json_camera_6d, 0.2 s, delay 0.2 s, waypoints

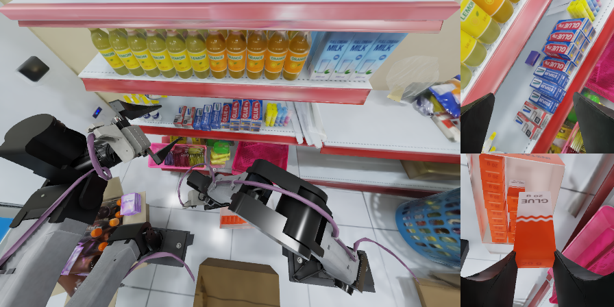R -27 197 663, -8 41 91, -17 -90 40, 36. L -157 -75 378, 78 -54 31, 47 84 26, 86. Camera 976, -4 -46 -89
{"right": {"position": [-0.027, 0.197, 0.663], "rotation": [-0.983, 0.118, -0.142, -0.166, -0.902, 0.398], "gripper": 0.036}, "left": {"position": [-0.157, -0.075, 0.378], "rotation": [0.403, 0.053, -0.913, 0.473, 0.842, 0.258], "gripper": 0.086}}

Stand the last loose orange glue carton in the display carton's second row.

{"right": {"position": [-0.022, 0.229, 0.710], "rotation": [-0.995, 0.098, 0.035, -0.072, -0.893, 0.444], "gripper": 0.029}, "left": {"position": [-0.157, -0.074, 0.378], "rotation": [0.406, 0.055, -0.912, 0.473, 0.842, 0.261], "gripper": 0.087}}
